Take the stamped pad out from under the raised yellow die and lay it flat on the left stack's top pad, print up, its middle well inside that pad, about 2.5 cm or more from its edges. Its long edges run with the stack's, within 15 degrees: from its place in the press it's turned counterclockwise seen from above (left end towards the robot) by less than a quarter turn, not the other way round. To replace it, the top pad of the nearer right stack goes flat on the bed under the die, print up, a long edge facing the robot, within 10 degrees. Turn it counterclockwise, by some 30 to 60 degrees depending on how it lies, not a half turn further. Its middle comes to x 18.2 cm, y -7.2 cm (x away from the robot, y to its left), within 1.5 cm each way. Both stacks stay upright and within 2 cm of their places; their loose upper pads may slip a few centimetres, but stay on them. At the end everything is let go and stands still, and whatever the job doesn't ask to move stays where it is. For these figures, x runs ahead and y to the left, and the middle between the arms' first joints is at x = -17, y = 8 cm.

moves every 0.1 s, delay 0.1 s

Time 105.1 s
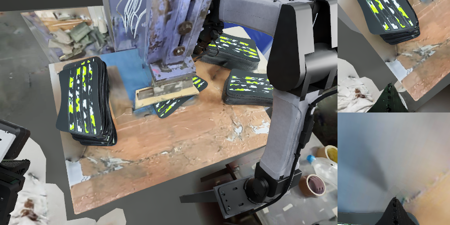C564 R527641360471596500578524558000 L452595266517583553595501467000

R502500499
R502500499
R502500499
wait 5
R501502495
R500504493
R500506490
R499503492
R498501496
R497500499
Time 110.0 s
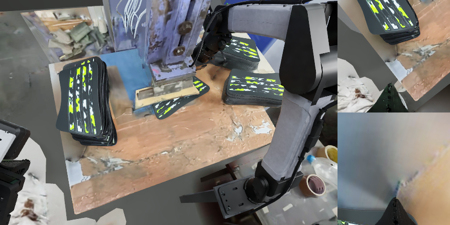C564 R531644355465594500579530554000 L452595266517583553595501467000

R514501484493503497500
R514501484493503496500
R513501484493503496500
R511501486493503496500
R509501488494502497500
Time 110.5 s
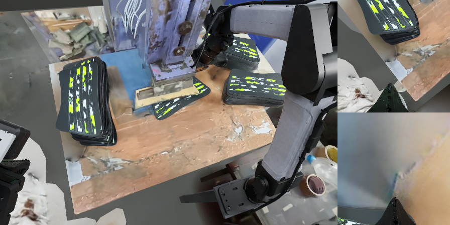C564 R533644353466594498580530552000 L452595266517583553595501467000

R506501491496501498500
R503501495
R501501498
hold
hold
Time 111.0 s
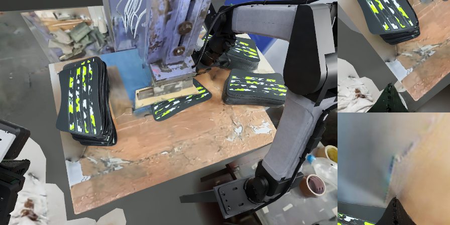C564 R535644351468594495581531550000 L452595266517583553595501467000

hold
R500501498500502500500
R501500496499504500500
R502501493499506500500
R502501493499507501500
R502501494500506501500
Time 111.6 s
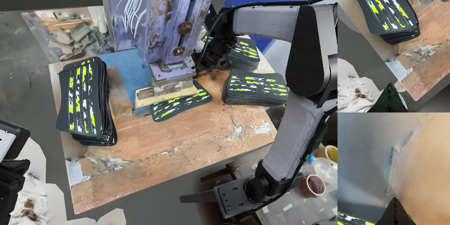C564 R536644348468595493583531545000 L452595266517583553595501467000

R502500497502506501500
R501500499503505501500
R501500500504505501500
R501500502504505500500
R501500502504505500500
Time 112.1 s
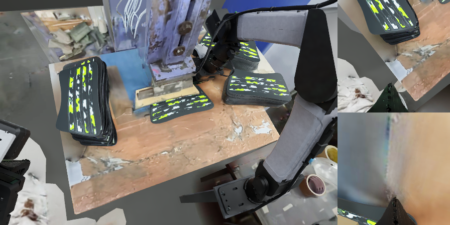C564 R538645343469595494586531539000 L452595266517583553595501467000

R500500505504504501500
R500500504505503501500
R500500503505503500500
R501500501504504500500
R502500501504504500500
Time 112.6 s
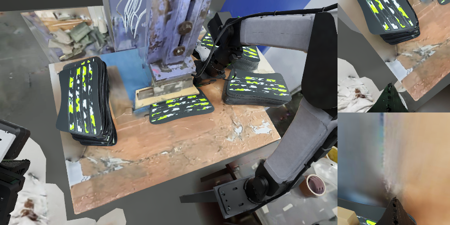C564 R539645341469595496589530535000 L452595266517583553595501467000

R500500504504503500500
R499500506504502501500
R497500508504501501500
R497500508505500501500
R497500508505500501500
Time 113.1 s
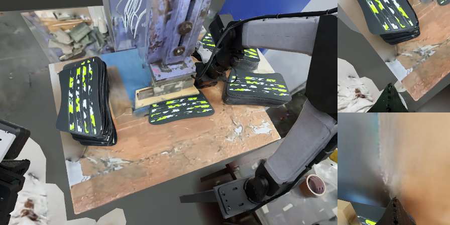C564 R540645340470595496590530533000 L452595266517583553595501467000

R497500508504500501500
R497499508504500501500
R497499508504500501500
R498500507503500501500
R498500506
R498500506
R498500506
R499500506
R499500506
R498500506
R498500506
R498500506
R499500506
R499500506
R500500503503501499500
R501500500503503499500
R503500497503505498500
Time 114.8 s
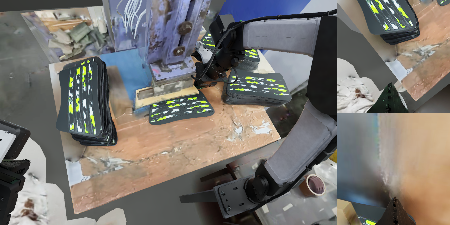C564 R540645340469595499590530532000 L452595266517583553595501467000

R505500495502506497500
R506500492501506496500
R507500490500506494500
R509500488500506494500
R510501485498507493500
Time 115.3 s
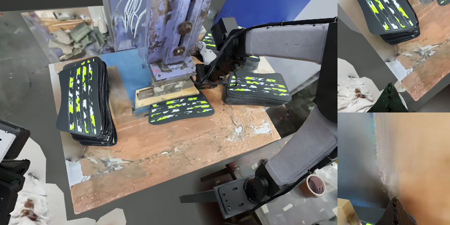C564 R541644340470595507592527527000 L452595266517583553595501467000

R510501482497507494500
R508501481496506495500
R508501480496506496500
R507501479495506496500
R506501478495506497500
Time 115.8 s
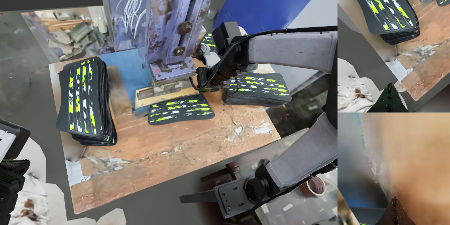C564 R543644337473596511595524520000 L452595266517583553595501467000

R506501477494505497500
R506501475494505497500
R505501475494505497500
R504502474494506498500
R503502474494506498500
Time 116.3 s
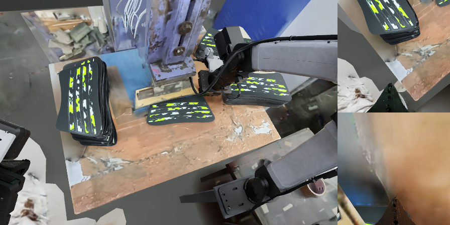C564 R544644334475596515596523514000 L452595266517583553595501467000

R503502473494506499500
R503503473494505499500
R501503473493505499500
R500503474493505499500
R499503474493505499500
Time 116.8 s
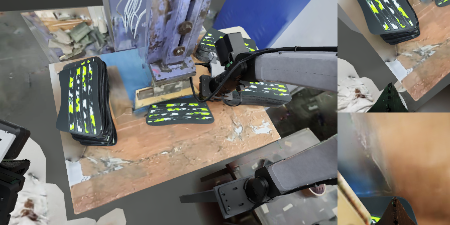C564 R545644331476595518597523507000 L452595266517583553595501467000

R500503472493506499500
R499503472492506499500
R499503473492506500500
R498503474492505500500
R498503473493504500500
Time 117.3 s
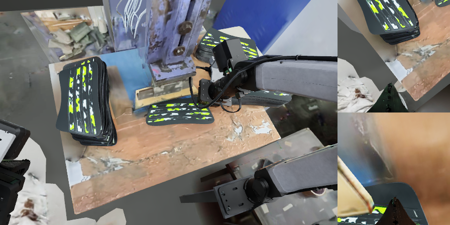C564 R544644327477595520597524499000 L452595266517583553595501467000

R497503473493504500500
R497503474493504500500
R498503477492503500500
R499503478493502500500
R498502477493502500500
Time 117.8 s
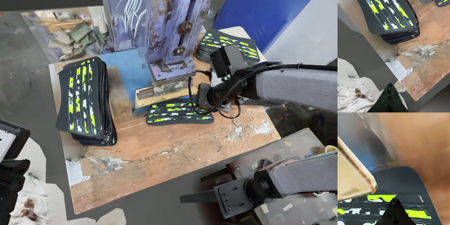C564 R543644323477595521597525494000 L452595266517583553595501467000

R498502477493502500500
R499503479493501500500
R500503482493500500500
R501502483493499499500
R501502483493499499500
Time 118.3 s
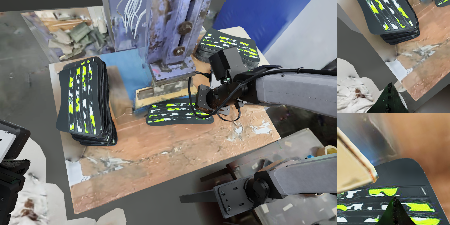C564 R542644322477595522596526492000 L452595266517583553595501467000

R501502483493499499500
R501502483493499499500
R502502485494499499500
R502502488495499499500
R501502492496499500500
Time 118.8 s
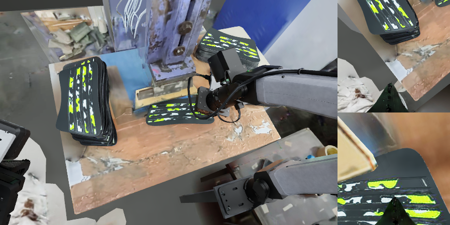C564 R542644319477596519597524491000 L452595266517583553595501467000

R501502495497500500500
R501502496
R501502497
R501502497
R501502498
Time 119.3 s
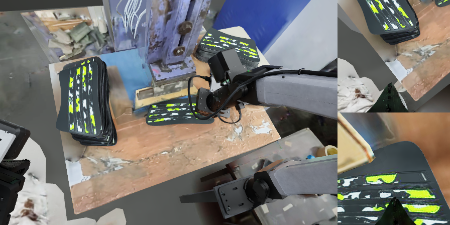C564 R542644318477596517597525491000 L452595266517583553595501467000

R501501498
R501501498
R501501498
R501501499
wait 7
R501495499
R501488500
R503482503500499500500
R503475510503498500500
R505473528507494501500
R505471546512489502500
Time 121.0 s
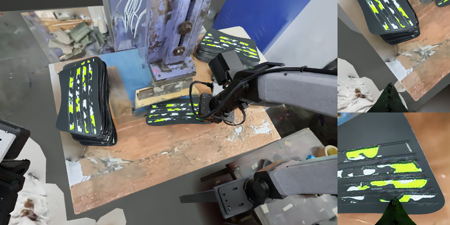C564 R546643311481598503598519489000 L452595266517583553595501467000

R501474560513486503500
R498482564512483503500
R492489562511483503500
R488490559512484503500
R488489549513488503500
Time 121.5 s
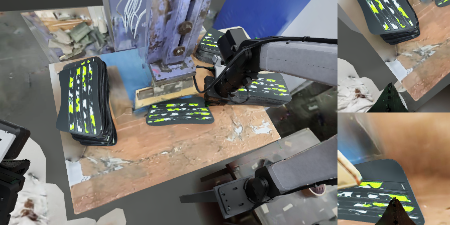C564 R547640325479598498598521502000 L452595266517583553595501467000

R489492544514491503500
R490496541514494503500
R491495539514495502500
R492497538515497502500
R492497538516498503500
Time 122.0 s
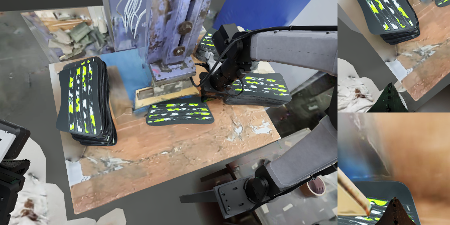C564 R545643328479598495597522508000 L452595266517583553595501467000

R492496538516498503500
R492498538516498503500
R492499538516498503500
R492500537517498503500
R492501536516498503500
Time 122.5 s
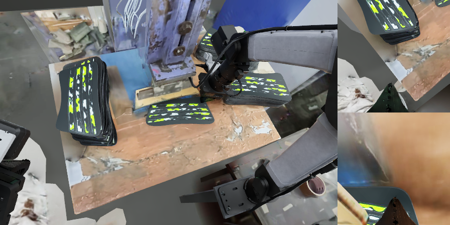C564 R545644328479598495597521509000 L452595266517583553595501467000

R493504535516499503500
R493504535516498503500
R493504535516499503500
R493504535516499503500
R493504535516498503500
R493504535516498503500
R493504535516499503500
R493504535516499503500
R493504535516499503500
R493504535516499503500
R493504535516498503500
R493504535516498503500
R493504535516498503500
R493504535516498503500
R493504535516499503500
R500500500500500500500
hold
R499500503
R500500503
R500500503
R500497502 L513504505502499500500
R501494501 L527508510503499501500
R501491500 L538511515505498501500
R502491500 L527511516504495501500
